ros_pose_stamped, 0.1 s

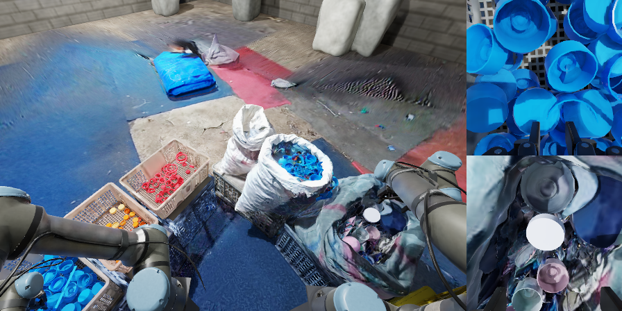R 378 -616 801, 0 0 -100, -43 -90 0, 87. L -49 818 585, 0 0 -100, 87 -49 0, 28. Camera -91 61 1606, 67 3 -74, 5 -100 1
right_pose: {position: {x: 0.3778, y: -0.6155, z: 0.8005}, orientation: {x: -0.975, y: 0.220, z: 0.002, w: 0.001}}
right_gripper: {position: 0.0874}
left_pose: {position: {x: -0.0492, y: 0.8182, z: 0.5847}, orientation: {x: 0.862, y: 0.507, z: -0.001, w: 0.002}}
left_gripper: {position: 0.0277}

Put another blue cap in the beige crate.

right_pose: {position: {x: 0.3778, y: -0.6155, z: 0.8004}, orientation: {x: -0.976, y: 0.220, z: 0.002, w: 0.001}}
right_gripper: {position: 0.0876}
left_pose: {position: {x: -0.0482, y: 0.8179, z: 0.6429}, orientation: {x: 0.862, y: 0.506, z: -0.001, w: 0.001}}
left_gripper: {position: 0.0279}
